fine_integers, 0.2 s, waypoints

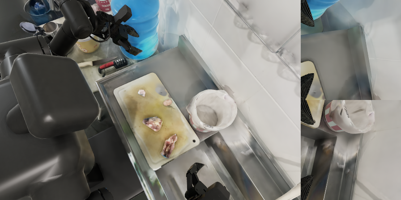R 385 -319 347, 76 17 -63, 22 -97 0, 95. L 424 340 331, 67 -21 -71, -29 -96 1, 91. Camera 172 -211 1080, 18 33 -93, 88 -48 0
38476,-31950,34662,-27336,-3100,-13109,9460,42379,33969,33127,27696,-4035,11431,9054

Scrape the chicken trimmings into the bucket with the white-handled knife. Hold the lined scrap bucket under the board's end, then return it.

39631,-30870,35162,-27286,-3139,-13194,9460,38386,34999,32127,28376,-4070,10319,8516
